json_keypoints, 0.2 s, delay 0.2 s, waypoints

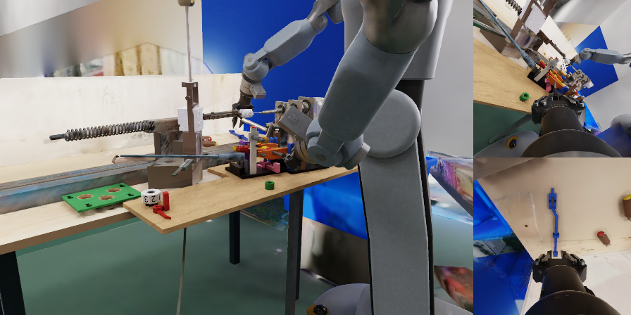R 637 -477 51, 43 -31 -85, 58 82 0, 29. L 219 57 79, 53 -77 -36, -40 -59 70, 15. Camera -71 926 307, 44 -86 -25, -89 -45 0
{"right": {"points": [585.6, -439.6, 152.3, 623.3, -496.4, 50.6, 651.6, -456.7, 50.5]}, "left": {"points": [155.4, 149.7, 121.7, 211.6, 46.6, 91.3, 225.4, 67.2, 66.8]}}

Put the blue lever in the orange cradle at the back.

{"right": {"points": [589.2, -445.1, 138.3, 627.5, -501.3, 36.5, 655.4, -461.3, 36.6]}, "left": {"points": [156.5, 149.0, 122.2, 215.0, 50.2, 86.1, 222.9, 62.0, 72.0]}}
